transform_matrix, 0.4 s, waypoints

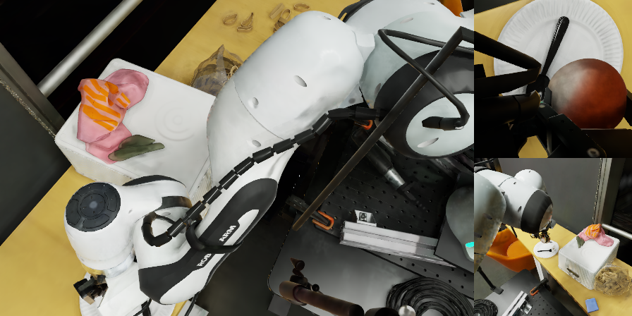R 587 449 137, 7 22 -97, 34 91 23, 68. Camera 333 414 945, 19 -36 -91, -88 -47 0
matrix: -0.938 0.339 0.069 0.587 0.346 0.912 0.221 0.449 0.012 0.231 -0.973 0.137; gripper: 0.068

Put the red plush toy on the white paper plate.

matrix: -0.958 0.275 0.083 0.607 0.286 0.940 0.185 0.489 -0.027 0.201 -0.979 0.084; gripper: 0.028
